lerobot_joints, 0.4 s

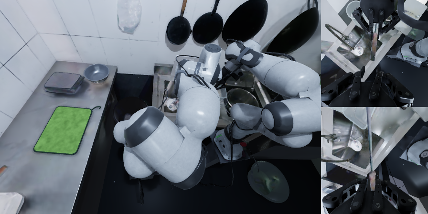R joints -29 -45 28 -158 42 100 46, 291 -197 588, -11 40 -91, -94 -33 -3, 22. L joints -3 -41 -48 -144 -37 122 35, 244 -72 627, 12 -18 -98, -90 -43 -3, 44. Camera -259 311 1274, 53 -16 -83, -17 -98 8
{"right_j1.pos": -29.0, "right_j2.pos": -44.9, "right_j3.pos": 28.4, "right_j4.pos": -157.6, "right_j5.pos": 42.4, "right_j6.pos": 100.3, "right_j7.pos": 45.6, "right_grip.pos": 25, "left_j1.pos": -3.4, "left_j2.pos": -40.7, "left_j3.pos": -48.5, "left_j4.pos": -144.4, "left_j5.pos": -37.5, "left_j6.pos": 122.4, "left_j7.pos": 34.7, "left_grip.pos": 50}

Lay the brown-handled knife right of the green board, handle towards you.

{"right_j1.pos": -27.6, "right_j2.pos": -42.5, "right_j3.pos": 30.0, "right_j4.pos": -155.3, "right_j5.pos": 41.8, "right_j6.pos": 98.6, "right_j7.pos": 45.6, "right_grip.pos": 0, "left_j1.pos": -4.2, "left_j2.pos": -40.2, "left_j3.pos": -47.5, "left_j4.pos": -144.7, "left_j5.pos": -38.4, "left_j6.pos": 121.7, "left_j7.pos": 36.1, "left_grip.pos": 50}
